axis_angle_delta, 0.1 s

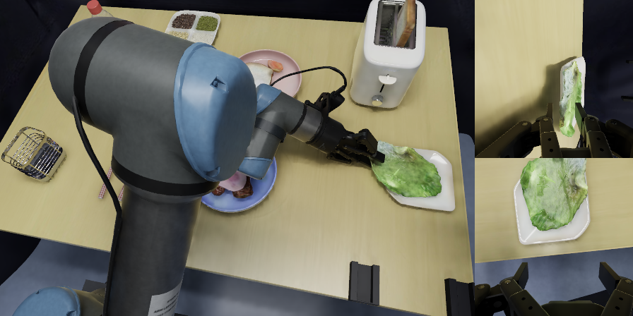R 441 -380 105, 2 20 -98, 99 -10 0, 87. L 457 -178 32, -9 -88 -47, -4 -47 88, 30. Camera 64 0 750, 43 17 -89, 19 -98 -9

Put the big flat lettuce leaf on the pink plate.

right position: 0.0 0.0 0.0; gripper: 8.7
left position: -0.1 -0.7 -0.3; rotation: -1.00 -0.06 -0.06 0.2; gripper: 2.9
